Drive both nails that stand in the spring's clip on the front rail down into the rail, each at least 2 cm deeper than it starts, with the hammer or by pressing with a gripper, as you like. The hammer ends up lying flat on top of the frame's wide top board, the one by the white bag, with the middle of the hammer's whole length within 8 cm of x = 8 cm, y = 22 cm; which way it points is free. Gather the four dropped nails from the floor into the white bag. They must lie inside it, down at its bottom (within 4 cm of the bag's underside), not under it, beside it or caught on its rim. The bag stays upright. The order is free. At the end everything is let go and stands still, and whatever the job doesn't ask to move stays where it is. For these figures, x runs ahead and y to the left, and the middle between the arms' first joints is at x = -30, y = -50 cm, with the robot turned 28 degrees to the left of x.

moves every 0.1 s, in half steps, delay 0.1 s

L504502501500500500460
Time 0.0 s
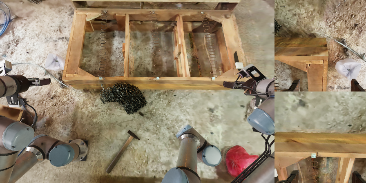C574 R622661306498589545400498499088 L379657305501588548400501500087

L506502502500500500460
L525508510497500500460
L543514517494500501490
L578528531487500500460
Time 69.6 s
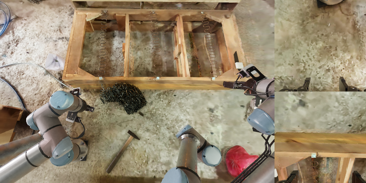C574 R622661306498589545400498499088 L425710276500600506405498530052

L678564357494530501500
L678564357494528501500
L680564355494528501500
L680564355494526501500
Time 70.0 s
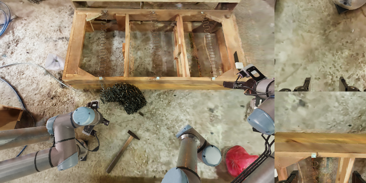C574 R622661306498589545400498499088 L447717259500600504409498542052

L680566355494526501500
L674564359494522501500
L669562362496520502500
L648550381497516500500
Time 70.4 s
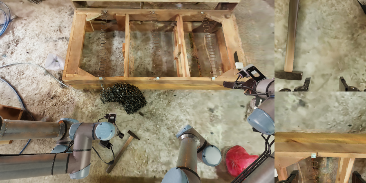C574 R622661306498589545400498499088 L468726242500600501414499552052

L625544399497512500500
L590530426498508499500
L562520450
L538510469
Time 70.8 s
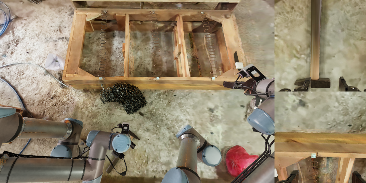C574 R622661306498589545400498499088 L483731230499600500417499556052

L521504484
L512500492
L507498495
L505498497
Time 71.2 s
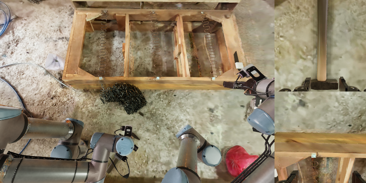C574 R622661306498589545400498499088 L486732227500600500418499557052

L504498498
L504498498
hold
hold
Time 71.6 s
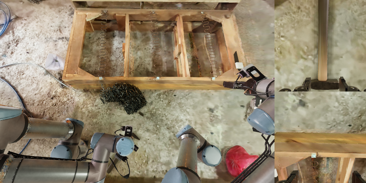C574 R622661306498589545400498499088 L487732227500600500418500557052

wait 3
L499504502
L499508502
L500528503
L500550503
L502586507
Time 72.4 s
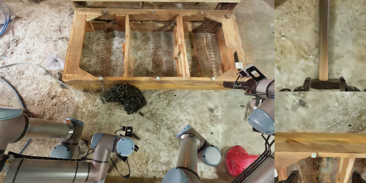C574 R622661306498589545400498499088 L488733227500600500418500557052

L502616507
L501628508
L499632507
L498614506
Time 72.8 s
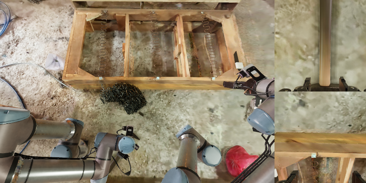C574 R622661306498589545400498499088 L488745228500600500418500557052

L497594503
L496568502
L496546502
L496528502500502500460
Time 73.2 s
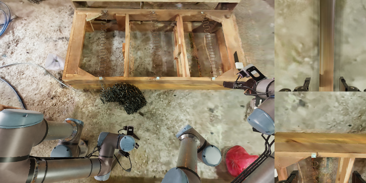C574 R622661306498589545400498499088 L488757228500600500418500557052

L496518502500502500460
L496510502500502500460
L496506502
L496504502499500502461
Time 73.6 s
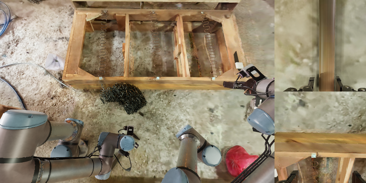C574 R622661306498589545400498499088 L488759228500600500418500557033

L497502500499500502472
L497502500500500503472
L497502500502500501472
L497502500
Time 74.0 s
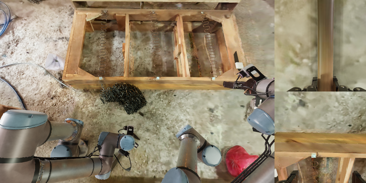C574 R622661306498589545400498499088 L488759228500600500418500558028

L497502500
L497502500
hold
hold
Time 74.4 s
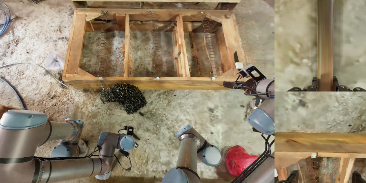C574 R622661306498589545400498499088 L488759228500600500418500558028

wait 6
L497498500
L497492500
L497466500
L497438500
L500390503500498500490
L499350504500496500490
L492314516500492500490
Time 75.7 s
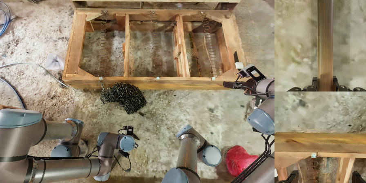C574 R622661306498589545400498499088 L488753228500600500418499558028

L483290530500488500490
L466284557498486499490
L451284578498484499490
L432302610498482499490
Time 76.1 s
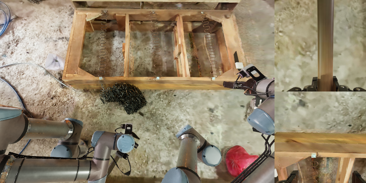C574 R622661306498589545400498499088 L487730231499600500416499554028

L416322633500480500490
L401352657500480500490
L393376673500480500490
L385398685500480500490
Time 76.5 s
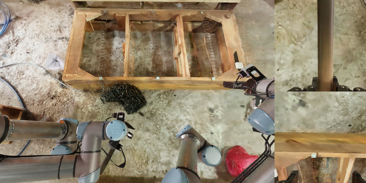C574 R622661306498589545400498499088 L478708246500600500412500547028

L382414693500480500490
L378428697500478500490
L375436701500478500490
L376446703500478500490
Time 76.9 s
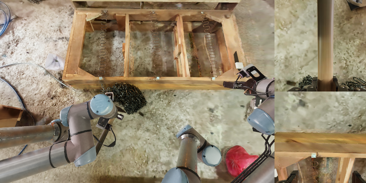C574 R622661306498589545400498499088 L464697269500600500408500540028

L374452705500478500490
L373458706500478500490
L373462706500478500490
L372468708500478500490
